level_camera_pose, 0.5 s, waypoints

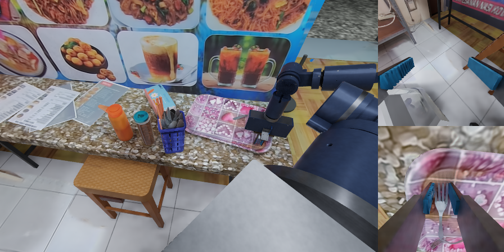R 305 658 461, -1 100 0, -96 -1 28, 23. L -652 840 11, -51 66 55, 75 3 66, 91. Base. Head -42 50. Camera 682, 0 76 64, 100 1 0
R576664365499600500404499528023 L337710253449566555575503566091 B500500500 E500500

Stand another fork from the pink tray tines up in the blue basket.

R551628363472589464421499561000 B500500499
